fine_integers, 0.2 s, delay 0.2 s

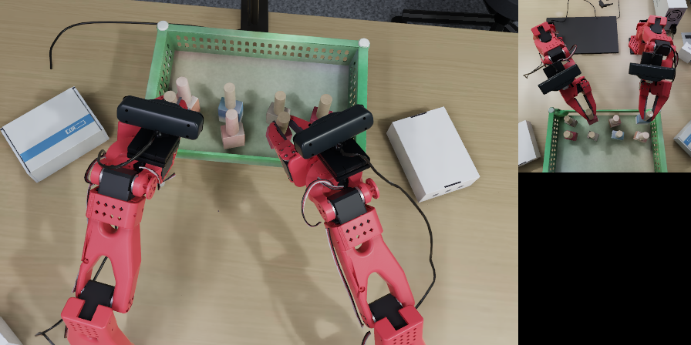R 308 -11 213, 78 43 -46, 52 -85 8, 15. L 322 117 228, 85 -18 -50, 24 97 7, 13. Camera 4 7 831, 36 1 -93, 6 -100 2
30792,-1079,21310,-24043,-7458,-14981,1515,32171,11725,22806,3000,20711,-761,1323

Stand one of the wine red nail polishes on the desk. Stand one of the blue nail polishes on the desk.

24408,-8242,23120,-24497,-6233,-15673,0,24858,7766,24152,4886,20372,-1800,0
